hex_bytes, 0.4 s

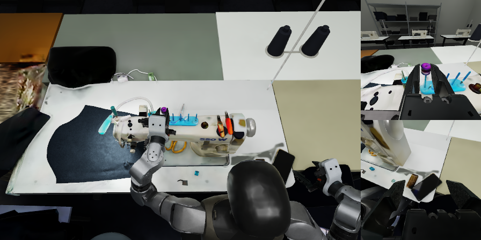R 436 753 185, -32 61 72, 93 5 37, 82. L -57 626 349, 12 10 99, 99 1 -12, 19. Camera 937, 0 90 45, 100 0 0

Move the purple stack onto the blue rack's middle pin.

8008008008008008000008D18817F07F9808809E9D
